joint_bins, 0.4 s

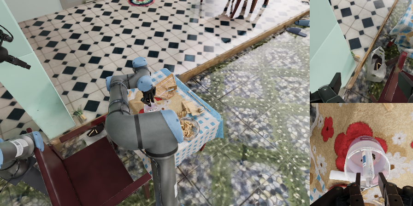R joints -55 -122 -78 -78 81 -49, 641 -153 114, -2 -21 -98, 99 -10 0, 31. L joints -46 -54 -110 -85 70 40, 378 437 417, 48 -2 -87, -2 -100 1, 88. Camera -53 -496 1087, 57 26 -78, 42 -91 0

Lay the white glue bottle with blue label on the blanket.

128 127 126 131 128 128 89 128 128 128 128 128 128 255
